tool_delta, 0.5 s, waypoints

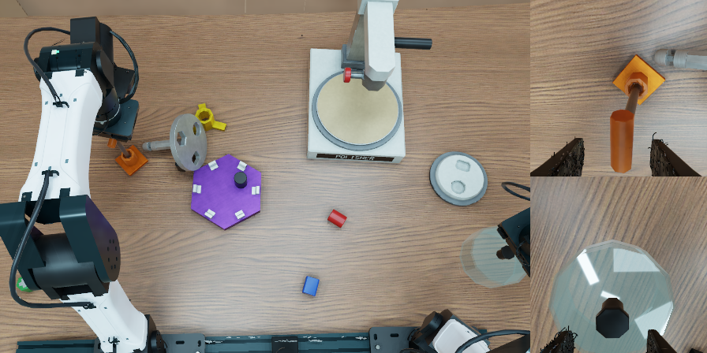R 450 789 147, 19 98 7, 44 -2 -90, 39. L -277 756 354, -17 98 7, 97 18 -14, 37. Camera 903, 1 94 33, 100 -1 0

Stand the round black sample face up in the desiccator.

R500500500500500500501 L540593471498498522511
